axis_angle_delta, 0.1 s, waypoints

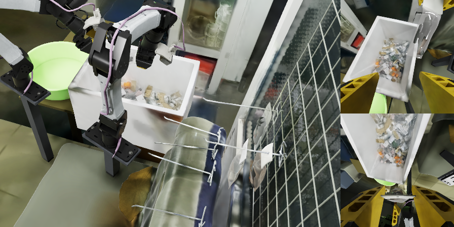R 273 -155 522, 6 31 -95, -87 -44 -20, 52. L 243 43 505, 37 -58 -72, -82 -57 3, 79. Camera -490 -666 1300, 59 28 -76, 54 -83 12

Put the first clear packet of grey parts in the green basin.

right position: 0.7 3.2 -1.2; rotation: 0.07 0.98 -0.19 5.1; gripper: 4.7
left position: 0.0 -1.6 -0.5; rotation: -0.39 -0.37 -0.84 4.3; gripper: 7.8
